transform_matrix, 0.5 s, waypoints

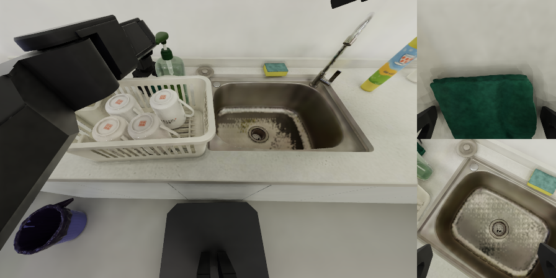R 559 -247 338, 51 34 -79, 50 -86 -4, 99. L 730 263 14, 0 1 -100, 91 -41 -1, 100. Base. Camera 220 24 413, 51 -1 -86, -2 -100 0
right matrix: 0.698 0.505 0.508 0.559 0.377 -0.862 0.338 -0.247 0.608 -0.045 -0.792 0.338; gripper: 0.099
left matrix: 0.408 0.913 -0.002 0.730 0.913 -0.408 0.007 0.263 0.005 -0.005 -1.000 0.014; gripper: 0.100
base: 0.000 0.000 0.000

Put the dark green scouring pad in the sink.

right matrix: 0.629 0.585 0.512 0.553 0.387 -0.807 0.446 -0.235 0.674 -0.083 -0.734 0.332
left matrix: 0.409 0.912 -0.001 0.731 0.912 -0.409 -0.001 0.262 -0.001 0.000 -1.000 0.013; gripper: 0.060
